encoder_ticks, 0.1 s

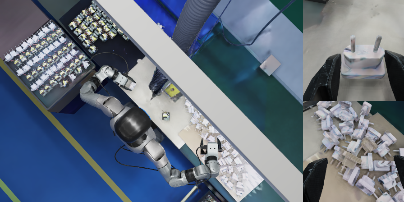R joints 9 -57 -38 0 20 19 80, 236 -311 167, 59 53 -61, 73 -67 13, 71. L joints 21 55 0 14 -27 -38 -71, 144 190 38, 28 -85 -45, -96 -27 -9, 43. Camera 74 -35 1514, 6 6 -100, 72 -69 0
2146,1403,1618,2053,2274,2259,2961,71,2283,2672,2045,2209,1735,1617,1236,43

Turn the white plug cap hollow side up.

2111,1411,1692,2071,2239,2123,2976,70,2277,2694,2057,2189,1777,1572,1233,32
